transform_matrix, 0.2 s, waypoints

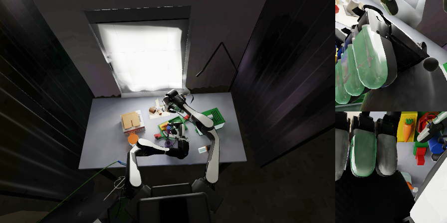R 529 -102 153, -59 -39 -71, -44 -58 68, 71, tips 46 119 72, 47 24 77, 23 73 8, 36 71 -7, 49 71 -22. L 435 -8 86, 45 73 -51, 86 -52 2, 50, tips 26 -111 77, 27 -34 81, 18 -73 13, 35 -70 1, 50 -70 -13. Camera -133 8 1280, 51 -2 -86, -9 -100 -2
right matrix: 0.677 -0.441 -0.589 0.529 -0.715 -0.582 -0.387 -0.102 -0.172 0.683 -0.709 0.153; gripper: 0.071; thumb: 0.046 0.119 0.072; index: 0.047 0.024 0.077; middle: 0.023 0.073 0.008; ring: 0.036 0.071 -0.007; little: 0.049 0.071 -0.022
left matrix: 0.251 0.855 0.453 0.435 0.449 -0.518 0.728 -0.008 0.858 0.020 -0.514 0.086; gripper: 0.050; thumb: 0.026 -0.111 0.077; index: 0.027 -0.034 0.081; middle: 0.018 -0.073 0.013; ring: 0.035 -0.070 0.001; little: 0.050 -0.070 -0.013

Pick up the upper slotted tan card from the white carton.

right matrix: 0.666 -0.450 -0.594 0.529 -0.726 -0.575 -0.377 -0.100 -0.172 0.683 -0.710 0.153; gripper: 0.077; thumb: 0.046 0.118 0.072
left matrix: 0.254 0.854 0.454 0.433 0.449 -0.520 0.727 -0.012 0.857 0.020 -0.515 0.089; gripper: 0.056
